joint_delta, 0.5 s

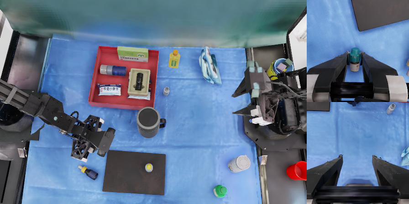R joints -1 -54 49 0 63 0, -5 -269 244, 0 57 -82, 100 1 1, 46. L joints -17 2 51 0 20 1, -93 170 18, -8 -26 -96, -95 31 0, 18. Camera -272 -29 942, 35 0 -94, 3 -100 1

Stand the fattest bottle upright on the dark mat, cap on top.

R500500500500500500499 L501494498501509496482
